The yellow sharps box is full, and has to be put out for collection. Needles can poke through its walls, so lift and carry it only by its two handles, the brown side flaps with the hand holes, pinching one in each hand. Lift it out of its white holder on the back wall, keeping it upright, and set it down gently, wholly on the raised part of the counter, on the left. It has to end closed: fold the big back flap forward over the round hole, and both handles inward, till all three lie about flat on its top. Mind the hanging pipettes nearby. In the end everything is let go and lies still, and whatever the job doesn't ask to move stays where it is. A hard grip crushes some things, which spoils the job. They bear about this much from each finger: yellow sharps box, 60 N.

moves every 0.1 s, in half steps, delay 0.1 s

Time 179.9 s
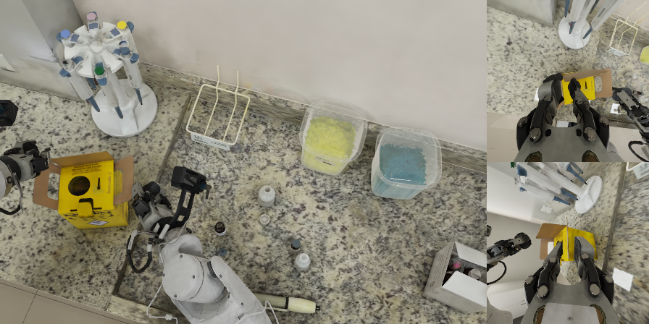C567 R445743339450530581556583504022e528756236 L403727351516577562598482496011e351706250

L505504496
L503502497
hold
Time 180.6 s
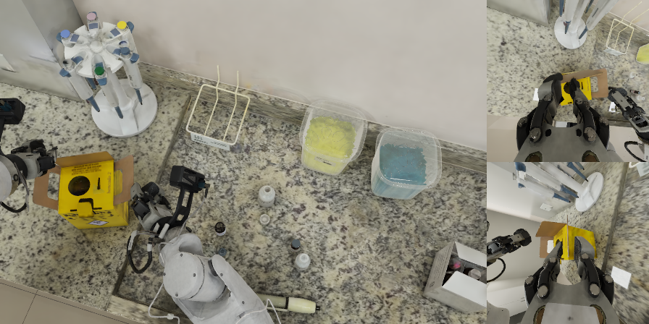C567 R445745339446535576560580506020e531754240 L411726355520576561598479495007e352689254

R520516511494480481489 L529516554500496506489
R520514511497484482493 L514524548498496509500
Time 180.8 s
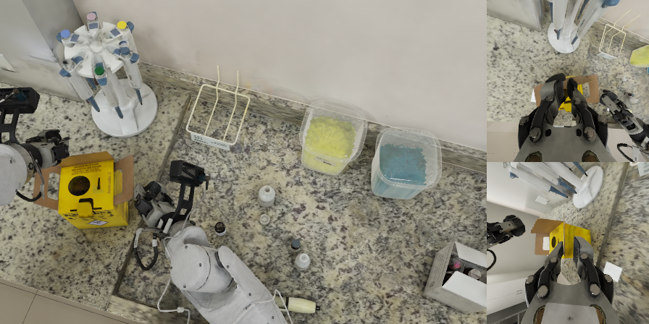C567 R446746339443539572563577508013e534752242 L413726359518576562598480496000e354679257

R520516513496480480495 L508540521
R522524510493474477500 L501546502
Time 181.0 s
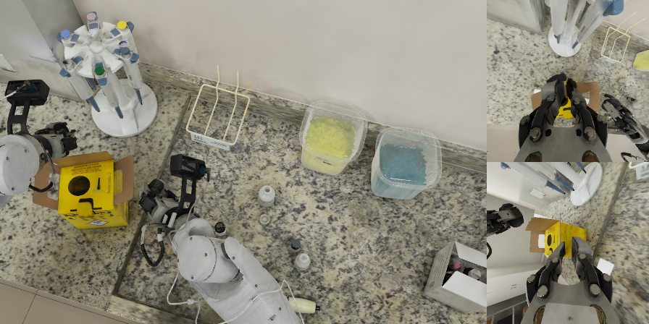C567 R447748339440544567567573513009e538748246 L415730362516577562598482496000e357673259

R513522515497482482492 L502540466
R495520512499490488500 L509530439
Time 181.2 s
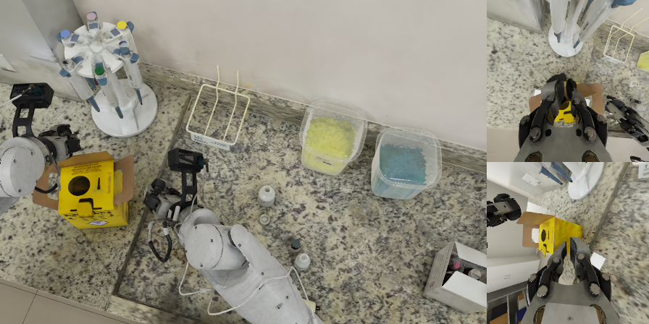C567 R449750341438549562571568517000e540744249 L414734360515577562599484497000e356676259

R486518502498494492500 L515516445
R480510502 L515524454
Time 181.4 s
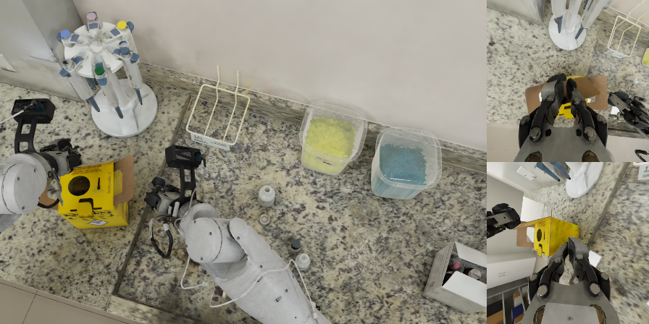C567 R448752341438551560572567518000e540743250 L415736354515578561599483497000e353683256

R473512502 L512538450
R475512501 L517540453e495634475
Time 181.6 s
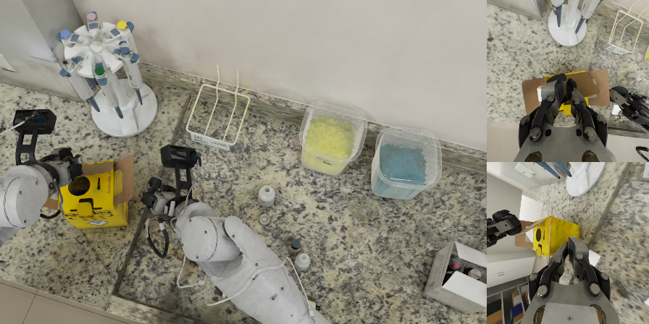C567 R445753342438551560573566518000e538742251 L415741349513578561599485497000e351695253

R487508500 L517542466500502492500e501586475
R498506499 L509552474
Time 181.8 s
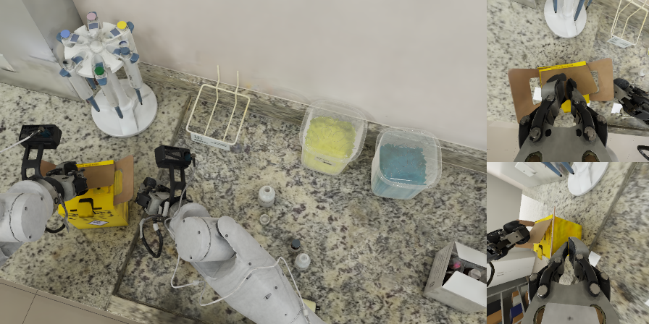C567 R443754342438551559573566518000e537742251 L417744346516577562598483496000e351705251

L503542480
L501520489
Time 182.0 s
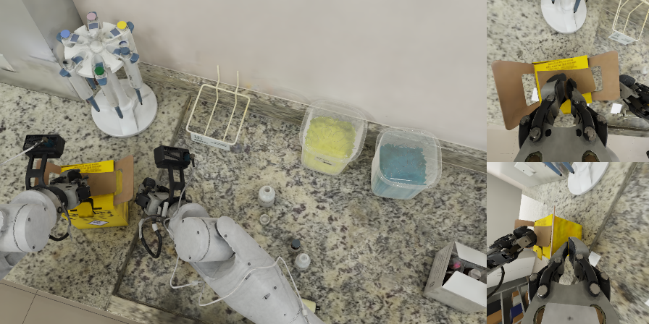C567 R443754342438552559573566518000e537742251 L417749343517577561598482496000e351709249

L491480497
L482456495
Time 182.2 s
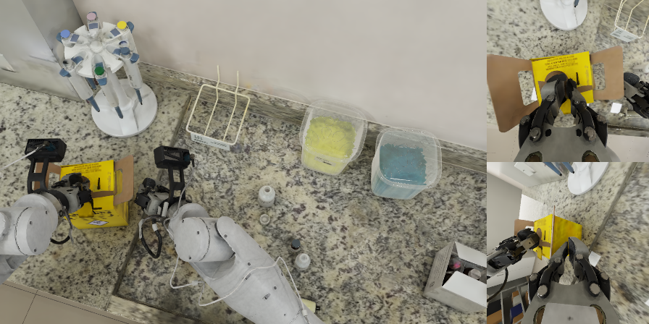C567 R443754342438552559573566518000e537742251 L417748342517578560598482496000e351709248

L470440498
L465446496
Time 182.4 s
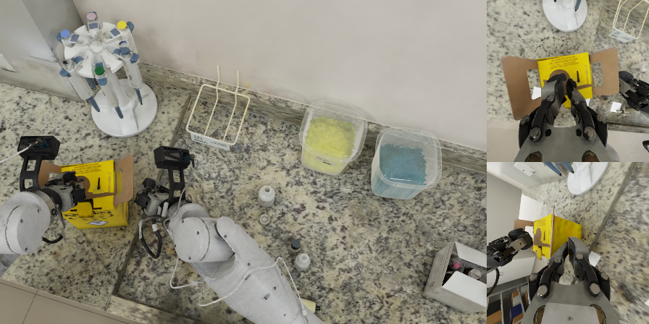C567 R443754342438552559573566518000e537742251 L413741342517578561598482495000e351710246

L466454498
L470464498
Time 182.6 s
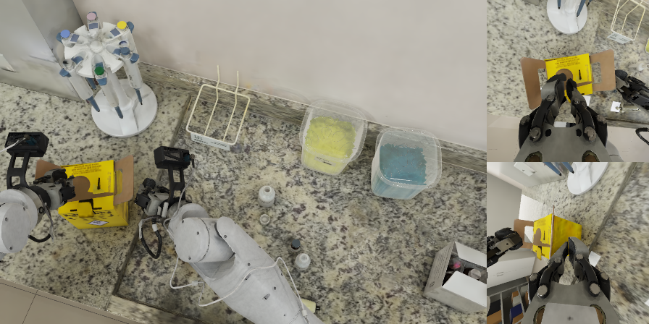C567 R443754342438552559573566518000e537742251 L411738341517578561598482495000e351711245

L480478502
L482486501
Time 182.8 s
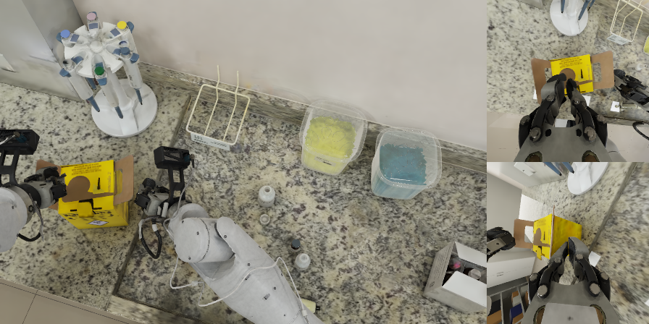C567 R443754342438551559573566518000e537742251 L409735341517577561598482495000e351712245

L477490499
L477490499
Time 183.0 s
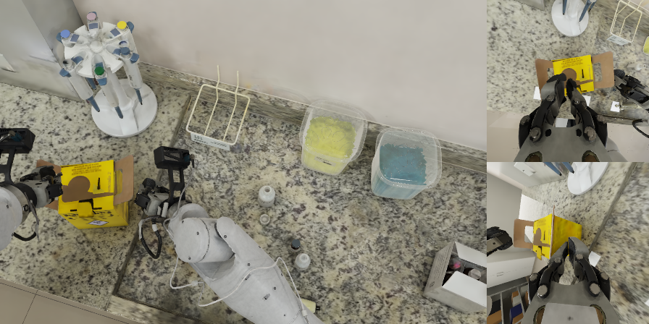C567 R443754342438552559573566518000e537742251 L407734341517577561598482495000e351712244

L481492499
L484494501e495488491
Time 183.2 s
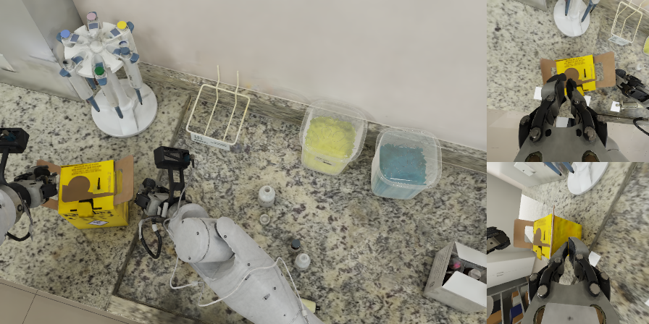C567 R443754342438552559573566518000e537742251 L405733341517577561598482495000e351713243

L484496501e495486491
L484496501
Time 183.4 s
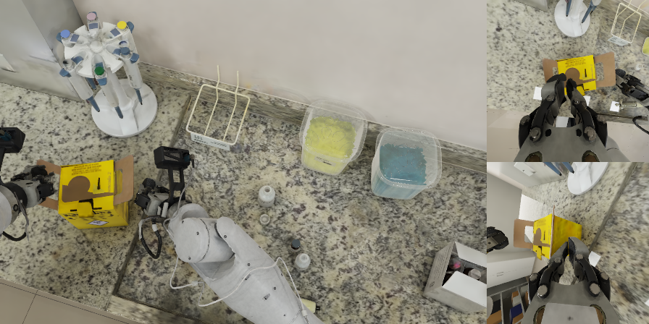C567 R443754342438552559573566518000e537742251 L404733341517577561598482495000e350712242

L485494500
L487496500
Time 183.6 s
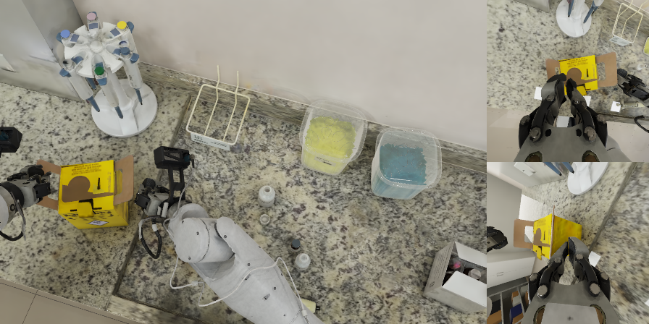C567 R443754342438552559573566518000e537742251 L403732341517577561598482495000e350712241

L492498500
L496500501e497492497
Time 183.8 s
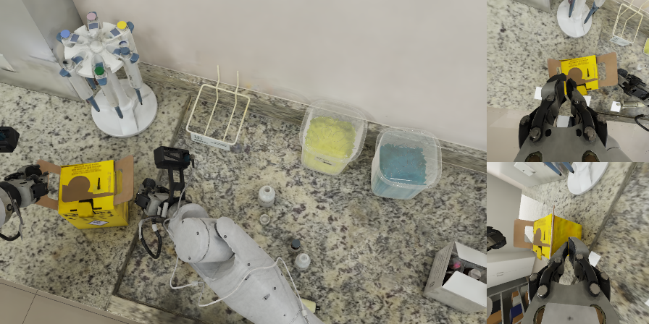C567 R443754342438552559573566518000e537742251 L402732341517577561598482495000e350712241

Le498492499
L496500501
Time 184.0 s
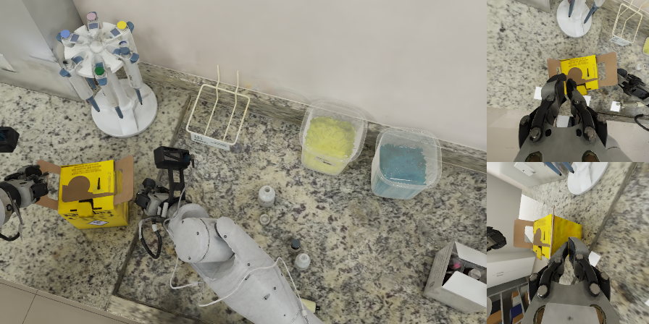C567 R443754342438552559573566518000e537742251 L402732341517577561598482495000e350711241

L496500501
hold
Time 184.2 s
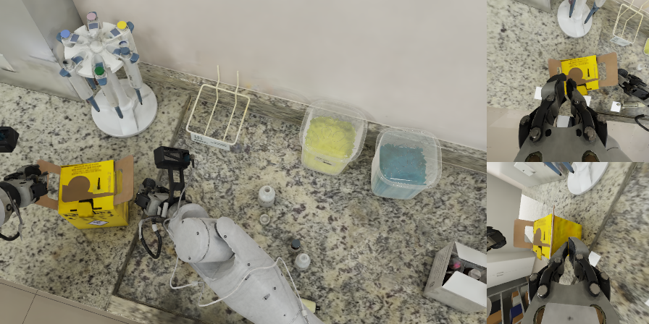C567 R443754342438552559573566518000e537742251 L402732341517577561598482496000e350711241

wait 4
R490484501 L483500499
R479470500 L466502500
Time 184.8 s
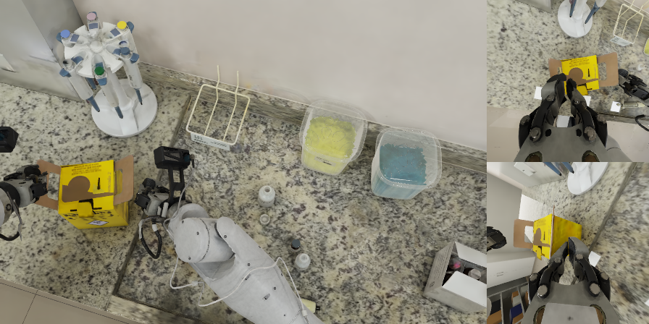C567 R443754342439552560573566517000e536742251 L401732341517577561598482495000e350712240

R460454497 L454506499
R449450498 L449508496
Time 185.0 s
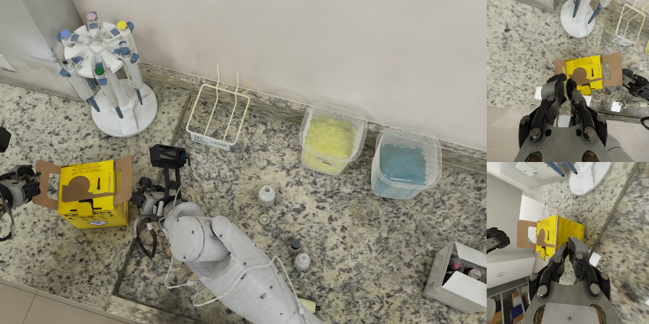C567 R440750341439552560573566517000e534740253 L397732341517577561598482495000e350714238

R454456499 L460508497e497500476
R447478497 L477524499e495494476
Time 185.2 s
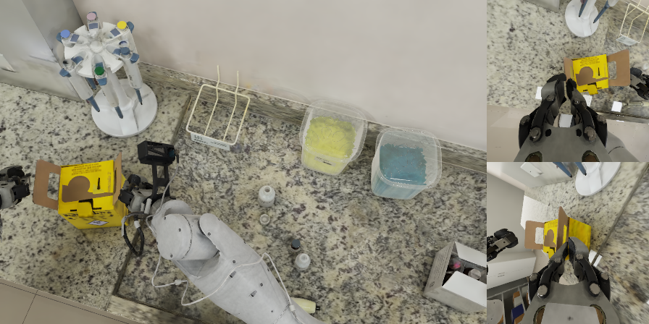C567 R435745341438552560573566518000e530737254 L392733340517577561598481496000e350715236

R435496498 L485544498
R442500494 L491542497
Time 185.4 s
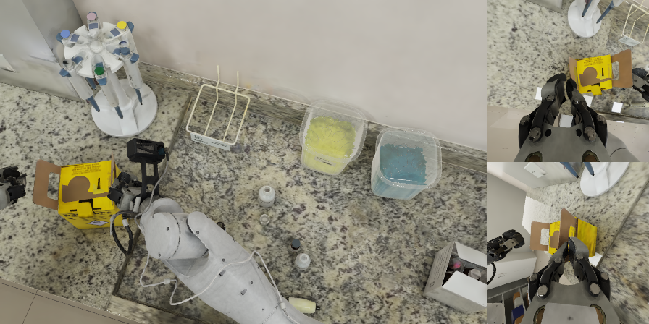C567 R429745341439552560573566517000e525736255 L390736341517577562598482496000e350715234

R450518494 L501542498
R451538498e470492498 L509548502
